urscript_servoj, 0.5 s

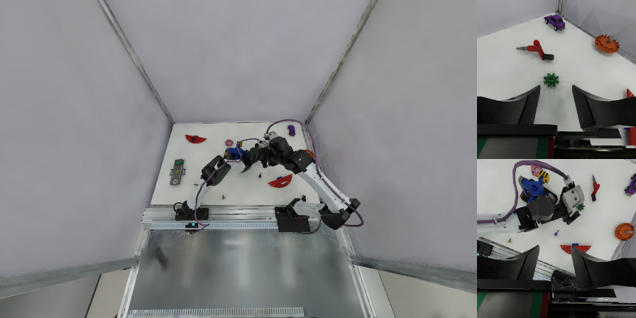R joints 38 68 80 -60 11 15, 236 -148 277, 63 25 -73, 35 -94 -3, 69. L joints -50 137 85 38 -2 -7, 409 -184 59, 65 -72 -25, -72 -69 12, 69. Camera -146 2 970, 49 1 -87, -1 -100 -2
servoj([0.6698, 1.1821, 1.3878, -1.0536, 0.1962, 0.2542]) # right
rq_move(51) # right
servoj([-0.8757, 2.3899, 1.4820, 0.6551, -0.0434, -0.1261]) # left
rq_move(53) # left

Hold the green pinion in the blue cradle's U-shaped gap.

rq_move(52) # right
servoj([-0.9056, 2.4397, 1.4475, 0.7323, -0.1656, -0.0741]) # left
rq_move(51) # left
